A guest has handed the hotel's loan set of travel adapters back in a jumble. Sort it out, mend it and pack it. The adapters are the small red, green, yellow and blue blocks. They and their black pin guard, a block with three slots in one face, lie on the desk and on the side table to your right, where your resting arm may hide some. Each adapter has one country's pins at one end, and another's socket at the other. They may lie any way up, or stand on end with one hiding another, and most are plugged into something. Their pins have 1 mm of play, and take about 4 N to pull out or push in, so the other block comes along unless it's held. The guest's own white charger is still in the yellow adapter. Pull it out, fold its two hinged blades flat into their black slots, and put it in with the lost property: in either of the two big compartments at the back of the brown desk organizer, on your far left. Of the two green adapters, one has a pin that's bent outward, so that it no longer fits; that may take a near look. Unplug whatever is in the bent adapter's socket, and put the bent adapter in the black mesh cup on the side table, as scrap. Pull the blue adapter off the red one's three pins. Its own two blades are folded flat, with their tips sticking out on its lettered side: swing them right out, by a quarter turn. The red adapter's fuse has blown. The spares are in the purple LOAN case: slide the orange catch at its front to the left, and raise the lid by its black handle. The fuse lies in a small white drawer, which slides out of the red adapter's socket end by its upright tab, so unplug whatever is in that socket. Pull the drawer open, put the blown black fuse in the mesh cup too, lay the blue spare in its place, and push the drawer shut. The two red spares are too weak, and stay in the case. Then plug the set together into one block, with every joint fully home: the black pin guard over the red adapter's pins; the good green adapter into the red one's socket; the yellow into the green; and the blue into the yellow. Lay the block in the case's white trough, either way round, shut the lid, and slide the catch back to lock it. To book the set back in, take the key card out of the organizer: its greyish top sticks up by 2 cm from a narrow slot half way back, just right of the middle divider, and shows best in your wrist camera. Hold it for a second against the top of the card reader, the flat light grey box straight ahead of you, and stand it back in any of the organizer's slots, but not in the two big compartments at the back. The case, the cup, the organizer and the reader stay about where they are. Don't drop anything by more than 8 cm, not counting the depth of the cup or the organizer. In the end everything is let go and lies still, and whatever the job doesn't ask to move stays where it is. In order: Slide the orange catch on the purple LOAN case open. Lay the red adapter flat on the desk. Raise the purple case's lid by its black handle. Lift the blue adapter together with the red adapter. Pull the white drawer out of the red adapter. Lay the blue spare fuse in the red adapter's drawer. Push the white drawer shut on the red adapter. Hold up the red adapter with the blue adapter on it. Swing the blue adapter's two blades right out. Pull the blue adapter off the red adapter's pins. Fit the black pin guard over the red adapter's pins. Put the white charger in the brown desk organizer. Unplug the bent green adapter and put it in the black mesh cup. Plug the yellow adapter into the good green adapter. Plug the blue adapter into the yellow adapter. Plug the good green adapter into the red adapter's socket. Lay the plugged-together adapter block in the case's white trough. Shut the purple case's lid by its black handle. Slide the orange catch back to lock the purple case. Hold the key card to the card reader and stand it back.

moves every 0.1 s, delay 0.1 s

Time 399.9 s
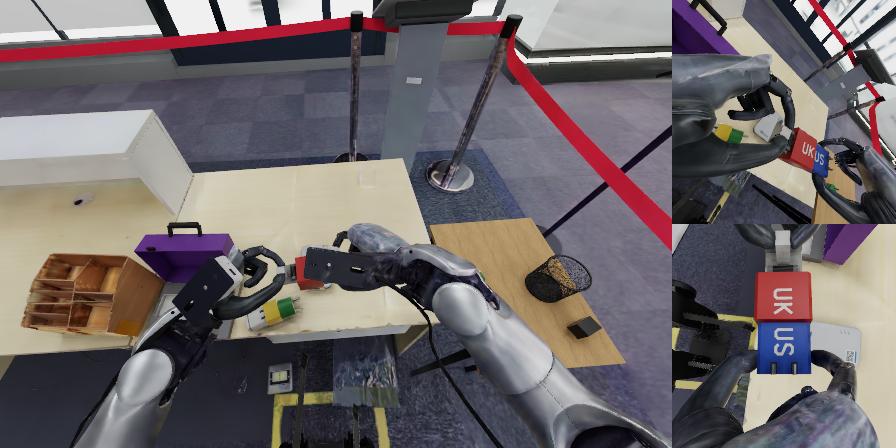C555 R499604301449586494483496598044e573593235 L475596295595526518518504402011e418601205

L495500499
L496500499
L498500499
hold
